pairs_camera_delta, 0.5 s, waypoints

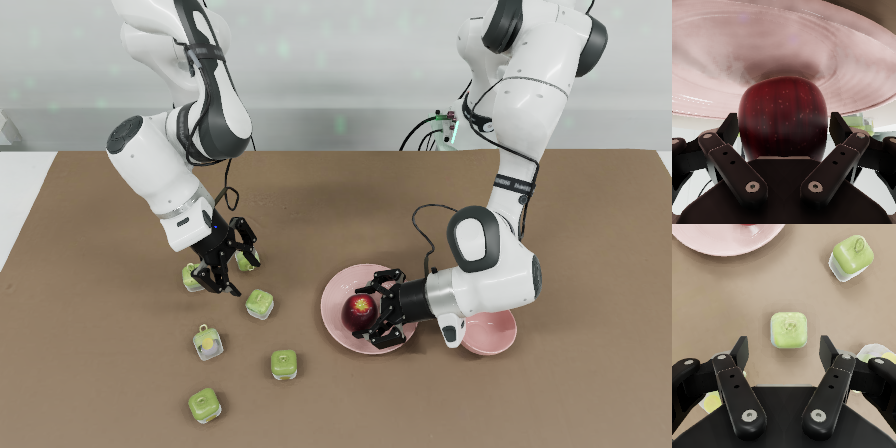R -172 103 886, 41 69 60, -42 73 -54, 69. L 38 176 914, -83 27 49, -8 80 -59, 88. Camera 880, 2 -59 -81

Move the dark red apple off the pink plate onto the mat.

R: position x=+0 y=+1 z=+0 rotation rx=+0.2 ry=-0.2 rz=-0.2 grip=-1 | L: position x=+0 y=+0 z=+0 rotation rx=-0.2 ry=-0.2 rz=-0.1 grip=-40
